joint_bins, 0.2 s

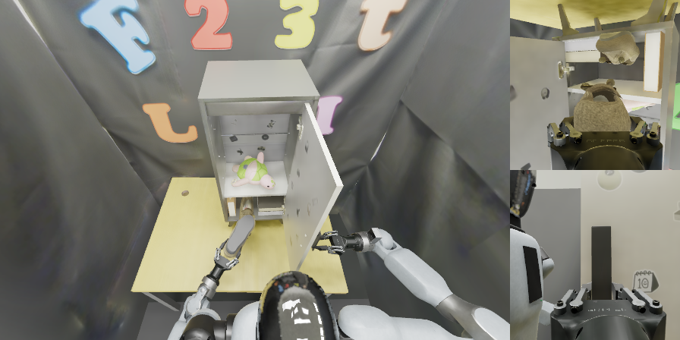R joints -23 -3 -29 114 94 18 -76, 278 -157 498, -7 98 17, 100 7 0, 30. L joints 119 -63 -38 -127 156 20 -16, 366 165 286, 87 -49 10, 49 87 2, 79. Camera -40 72 1266, 67 -1 -74, -1 -100 0

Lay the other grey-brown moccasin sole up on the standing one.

128 128 128 128 128 128 128 0 117 126 134 129 133 120 134 94
